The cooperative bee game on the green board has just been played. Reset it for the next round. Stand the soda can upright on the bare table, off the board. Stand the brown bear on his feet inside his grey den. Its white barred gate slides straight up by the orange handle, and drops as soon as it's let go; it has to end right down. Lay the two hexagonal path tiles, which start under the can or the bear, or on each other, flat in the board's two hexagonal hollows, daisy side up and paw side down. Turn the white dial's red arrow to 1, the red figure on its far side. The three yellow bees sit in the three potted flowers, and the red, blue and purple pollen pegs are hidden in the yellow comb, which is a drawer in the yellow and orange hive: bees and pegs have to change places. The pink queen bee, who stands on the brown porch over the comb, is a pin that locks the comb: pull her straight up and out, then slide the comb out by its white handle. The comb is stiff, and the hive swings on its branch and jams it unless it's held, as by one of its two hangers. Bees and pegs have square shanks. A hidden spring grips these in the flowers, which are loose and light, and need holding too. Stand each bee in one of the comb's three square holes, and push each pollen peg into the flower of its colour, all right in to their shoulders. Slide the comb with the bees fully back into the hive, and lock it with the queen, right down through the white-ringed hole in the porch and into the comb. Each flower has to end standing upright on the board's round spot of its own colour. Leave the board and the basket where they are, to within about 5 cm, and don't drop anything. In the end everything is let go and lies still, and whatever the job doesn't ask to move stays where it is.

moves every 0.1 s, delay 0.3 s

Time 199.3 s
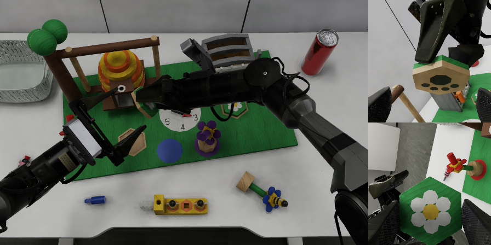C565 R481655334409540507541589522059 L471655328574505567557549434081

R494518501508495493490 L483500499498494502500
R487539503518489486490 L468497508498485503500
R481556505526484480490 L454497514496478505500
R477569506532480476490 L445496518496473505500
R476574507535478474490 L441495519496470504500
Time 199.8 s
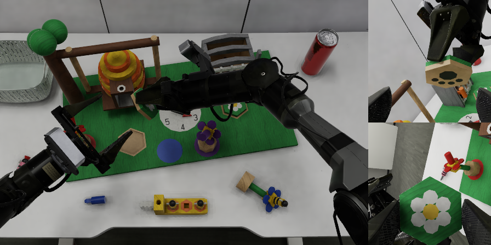C565 R479660334411545506545585529059 L464653327570505571560550438081

R476575509536476474490 L451495516497475503500
R476574510537476473490 L462495512497481503500
R477571510536477474490 L478498506498490502500
R478567510535478476490 L489500503499495501500
R482551509528482482490 L496501501
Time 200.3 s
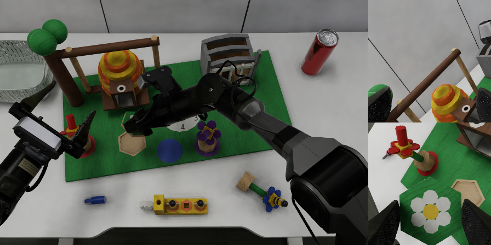C565 R470690336431572507552543573059 L444650333541510591575552460081

R485536509522486487490 L498501500
R491517508513492493490 L498501500
R494505507508497497490 L498502500
R496499506504499500490
R496498505
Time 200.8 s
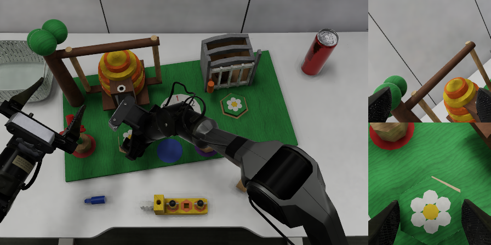C565 R464712337449584518537503593059 L442650334537511592577552463081

R496498504
R497499504
R497500503
R498500501
hold
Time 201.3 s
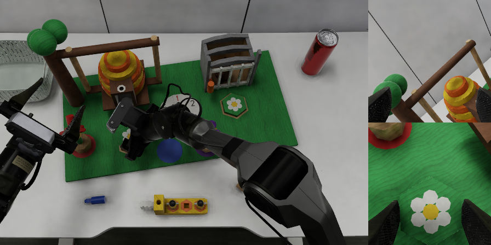C565 R463711338449584520537501593059 L442650334536511592577552463081

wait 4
R500502500
R500503500
R500507500
R500510500
R501512500
R501512499
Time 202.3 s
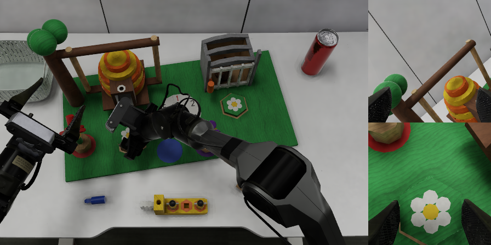C565 R463712339449583521536499593059 L442650334536511592577553463081

R501511499498501499490
R502510498497501499490
R502507498
R501503499
R501503498
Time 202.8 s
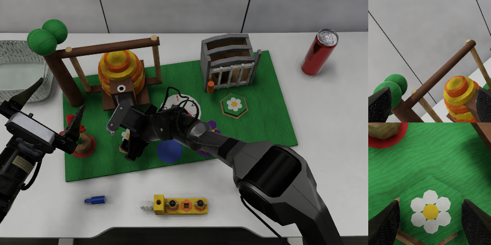C565 R463716339449584521536498593059 L442650334536511592577553463081

R502503498
R503503497
R504503497
R507504496
R510504495
R511504494
R510504494
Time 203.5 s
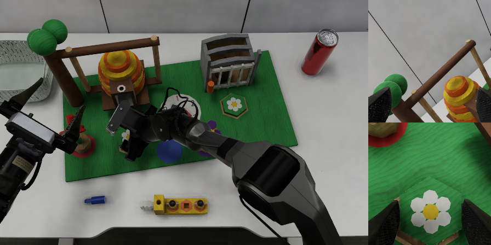C565 R463716339449583521536498593059 L442650334536511592577553463081

R508504496
R507504498
R507504497
R507504496
R506504495
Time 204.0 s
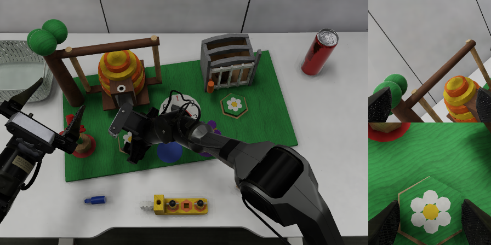C565 R464716338449583521535498594059 L442650334536511592577553463081

R504504493498501498490
R503505494497501495490
R502506495496501493490
R501506496495500490490
R500507498495500488490
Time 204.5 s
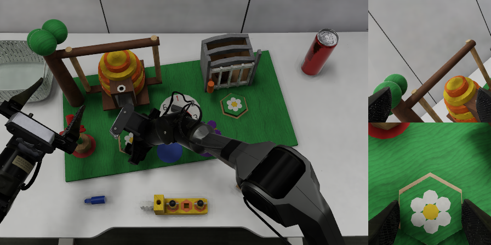C565 R465716337449584521537499593059 L442650334536511592577553463081

R500506499496500490490
R500505500497500492490
R501504500498500495490
R501503500498500497490
R501503499
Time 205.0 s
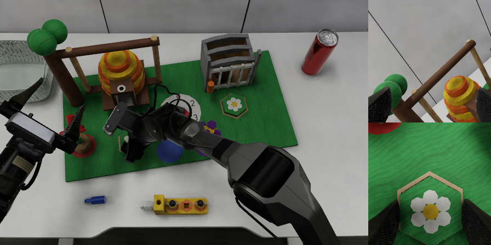C565 R464718338459590517537499593059 L442650334536511592577553463081

R501503499
R501503499
R501503500
R501502500
R501502499
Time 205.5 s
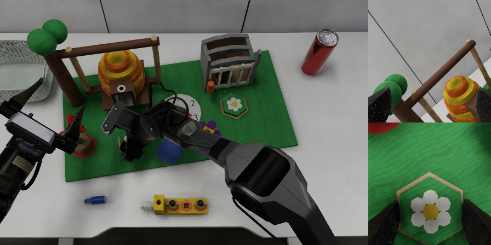C565 R464718338461591516536500593059 L442650334536511592577553463081

R501502500
R501502499
R501502499
hold
hold
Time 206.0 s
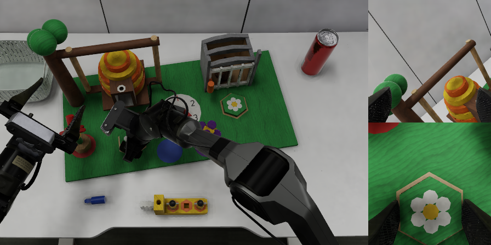C565 R464718338461591515537500593059 L442650334536511592577553463081

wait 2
R500501500
hold
R500500500
R500499500
R500498500
R500498500
R500498500500500499518
R500498500500500499518
R500498500500500500514
R499495500
R498494501
R498495501
R500491500
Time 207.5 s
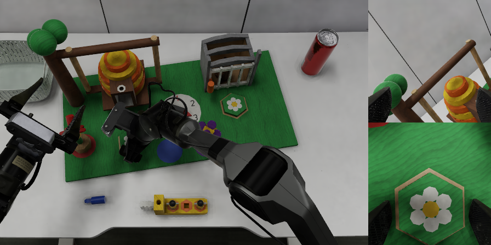C565 R465719337463592515537500593075 L442650334536511592577553463081

R502487500
R506479498
R510474496
R515474498499505499500
R518476500498509499500
R524485508496522500500
R528493515494533500500
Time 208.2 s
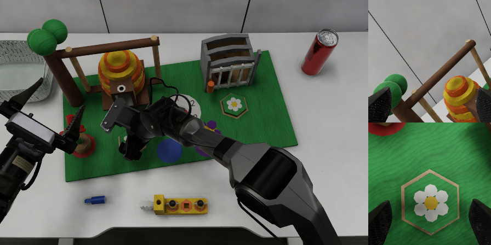C565 R466710337461591516537500593075 L442650334536511592577553463081

R532499521492542501479
R533502524492547502479
R533503525492548502490
R533503525493549502500
R534502524493549501500
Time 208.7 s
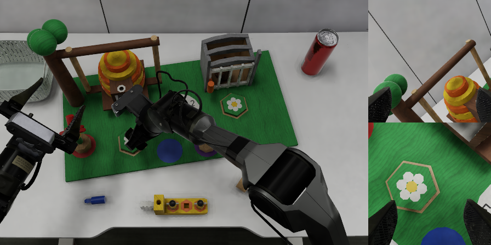C565 R475706342470592525573506568055 L442650334536511592577553463081

R533502526493550502500
R532503525493548502500
R531505524493546501500
R526505518494536500500
R521504513495527500500
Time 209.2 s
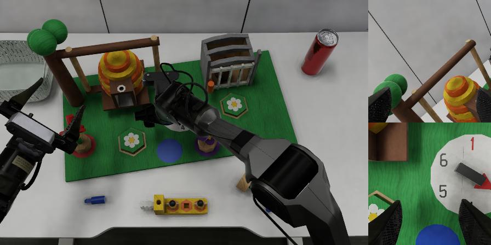C565 R488706351487594531599512504055 L442650334536511592577553463081

R513503507497515499500
R507503503499507499500
R505503502500503499500
R504503502
R503503501
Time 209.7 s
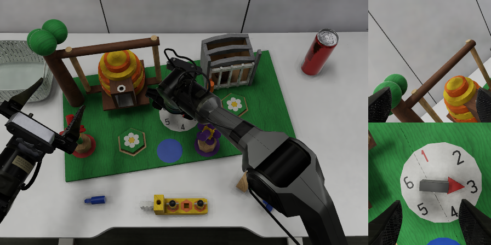C565 R494706356497596529594512469055 L442650334536511592577553463081

R503503501
R503503501
R502503500
R502502500
R501502500
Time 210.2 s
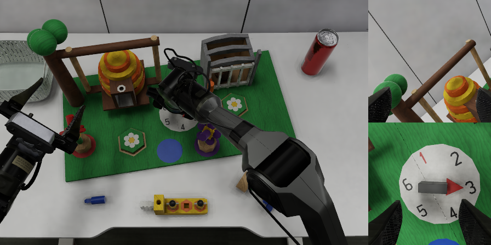C565 R495706356498596529594512468055 L442650334536511592577553463081

R501502500
hold
hold
hold
hold
R500502501
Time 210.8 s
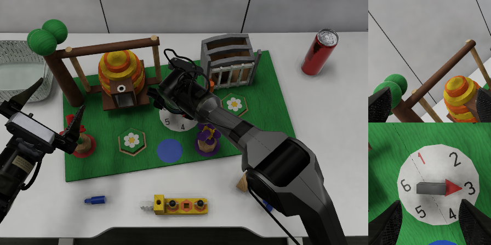C565 R495707356498596529594511468055 L442650334536511592577553463081

R500505502
R500512505
R499516507
R498519509500500500500
R497519510
R496513509
R495506509502500502500
R495499508503500502500
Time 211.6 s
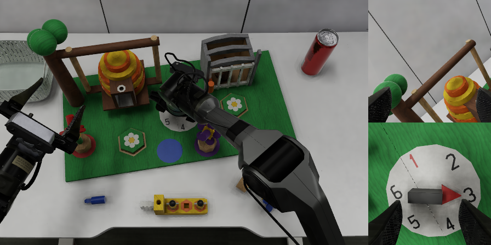C565 R497715357501597526594508467055 L442650334536511592577553463081

R495496507503500502500
R495497505
R495497505
R495497504
R495497504
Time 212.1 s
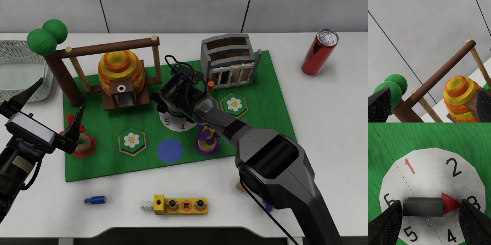C565 R497718358501596527594508466055 L442650334536511592577553463081

R495498504501500502476
R496498502501500501476
R498499501500500501489
R500499500500500500494
R500500499500500500494
R500500499500500500494
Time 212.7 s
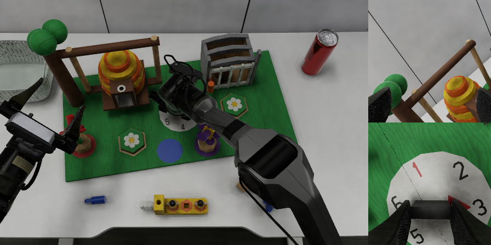C565 R495717360500596528594510467037 L442650334536511592577553463081

R500500499501495499504
R500500499502489498500
R500500498504476495500
R499500498505465492500
R500501497504457489500
R500502496502452488500
R500501496500450488500
R501500496498450488500
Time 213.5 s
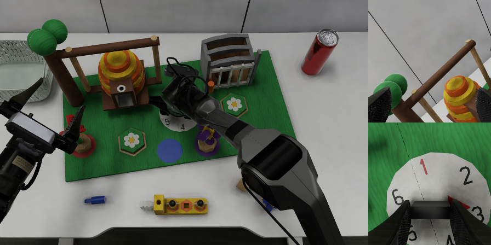C565 R495717359496595531600505497036 L442650334536511592577553463081

R501500496500450489500
R501499496503448488500
R503499497504447489500
R504499497505446490500
R503500497503446489500
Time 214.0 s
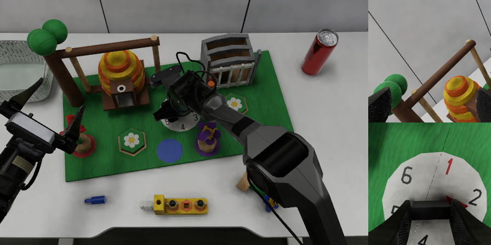C565 R495717358489596524581495558036 L442650334536511592577553463081

R503500497502447487500
R504500498502450483500
R505500498504453481490
R504500499505463484490
R504499499506471486504
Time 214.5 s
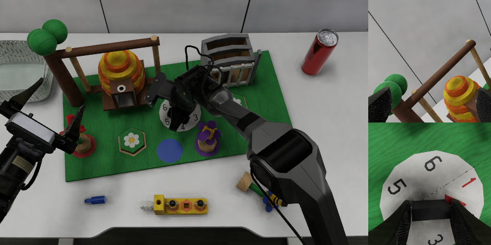C565 R495717357486598516525488596037 L442650334536511592577553463081

R503499499505481489490
R503499500504488492493
R502499500502493495493
R502499500502494496493
R502499500502494496490
